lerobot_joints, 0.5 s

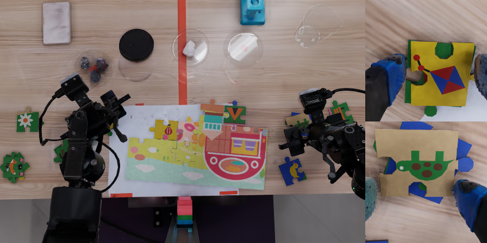R joints 15 54 -53 73 57 -1 -38, 228 -274 14, 21 5 -98, 28 -96 0, 55. L joints -7 -8 6 71 -18 34 59, 278 193 14, 22 12 -97, 52 -85 1, 48. Camera 160 3 848, 11 0 -99, -2 -100 0
{"right_j1.pos": 14.6, "right_j2.pos": 54.2, "right_j3.pos": -53.2, "right_j4.pos": 73.2, "right_j5.pos": 56.7, "right_j6.pos": -0.6, "right_j7.pos": -38.0, "right_grip.pos": 58, "left_j1.pos": -7.1, "left_j2.pos": -8.2, "left_j3.pos": 6.3, "left_j4.pos": 70.9, "left_j5.pos": -18.1, "left_j6.pos": 34.4, "left_j7.pos": 58.9, "left_grip.pos": 51}

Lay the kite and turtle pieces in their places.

{"right_j1.pos": 14.6, "right_j2.pos": 54.1, "right_j3.pos": -53.2, "right_j4.pos": 73.3, "right_j5.pos": 56.7, "right_j6.pos": -0.9, "right_j7.pos": -38.1, "right_grip.pos": 52, "left_j1.pos": -7.2, "left_j2.pos": -8.2, "left_j3.pos": 6.3, "left_j4.pos": 70.9, "left_j5.pos": -18.0, "left_j6.pos": 34.4, "left_j7.pos": 58.7, "left_grip.pos": 42}
